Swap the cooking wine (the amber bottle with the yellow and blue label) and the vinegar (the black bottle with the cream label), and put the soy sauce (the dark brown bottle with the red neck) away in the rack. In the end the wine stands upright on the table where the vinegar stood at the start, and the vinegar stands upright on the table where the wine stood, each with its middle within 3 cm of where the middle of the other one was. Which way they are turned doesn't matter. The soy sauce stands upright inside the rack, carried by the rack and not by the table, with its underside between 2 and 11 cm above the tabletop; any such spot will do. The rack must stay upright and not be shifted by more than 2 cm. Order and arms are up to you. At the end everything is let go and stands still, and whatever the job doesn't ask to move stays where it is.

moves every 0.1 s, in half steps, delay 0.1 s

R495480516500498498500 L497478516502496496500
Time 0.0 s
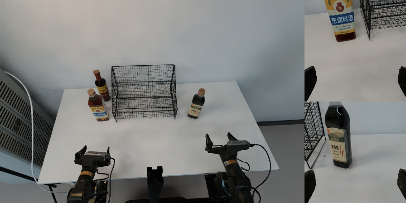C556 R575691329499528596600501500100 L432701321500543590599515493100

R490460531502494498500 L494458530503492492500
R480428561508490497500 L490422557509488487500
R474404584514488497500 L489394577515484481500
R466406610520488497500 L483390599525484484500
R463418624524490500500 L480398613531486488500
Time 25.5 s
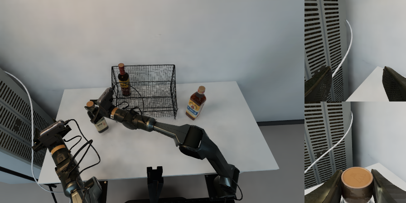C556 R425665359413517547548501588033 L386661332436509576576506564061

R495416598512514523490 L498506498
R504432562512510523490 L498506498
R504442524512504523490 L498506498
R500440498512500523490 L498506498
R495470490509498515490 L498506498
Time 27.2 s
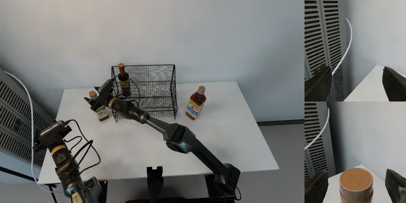C556 R422672377418515554555500583070 L386662332436510576577506564061

R494500494
hold
hold
R500496500
R500496500
R500496500
R500496500
R500496500
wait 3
R525496486
R548494471
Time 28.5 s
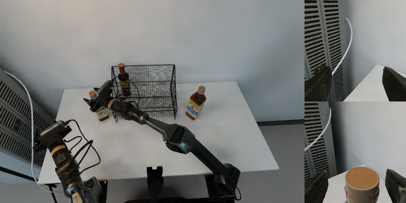C556 R422674376417516554555500584070 L386662332436510576577506564061

R575486457
R592472448502500502500
R600466443
R602468443
R590474450
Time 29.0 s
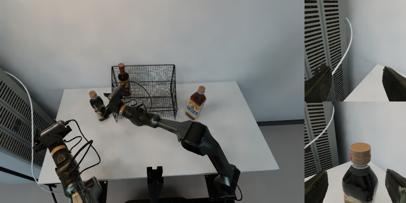C556 R438672367417517553554501584070 L386662332436510576577506564061

R579480457
R550486475
R527490490
R510492499
R506496500
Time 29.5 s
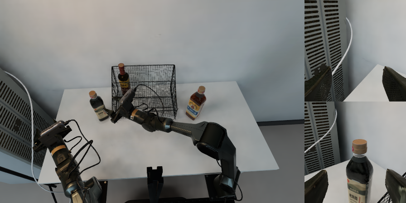C556 R449669360417516554554501584070 L386662332436510576577506564061

R506496500
R506496500
R506496500
R506496500
R506494502
R504496502
R504496502
hold
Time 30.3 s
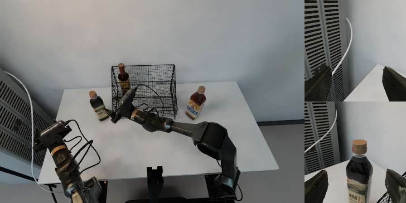C556 R449669360417516554554500584070 L386662332436510576577506564061

hold
hold
hold
hold
hold
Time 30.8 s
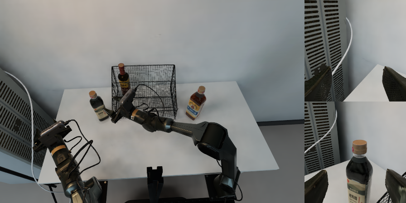C556 R450669360417515554554500584070 L386662332436510576577506564061

hold
hold
hold
hold
hold
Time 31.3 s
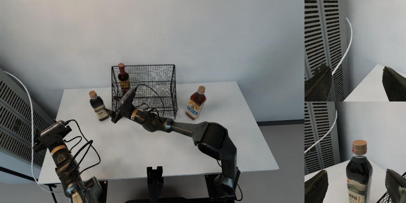C556 R450669360417515554554500584070 L386662332436510576577506564061

done
